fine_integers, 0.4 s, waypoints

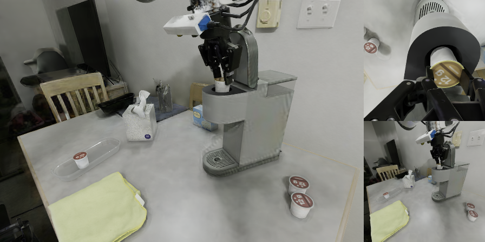R 715 -168 307, 22 -7 -97, 32 95 0, 40. Camera 269 -427 446, 64 61 -46, 66 -75 -6
71486,-16752,30721,4714,28668,-547,4034

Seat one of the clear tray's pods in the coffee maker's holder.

71343,-16734,29395,4705,28454,-564,54
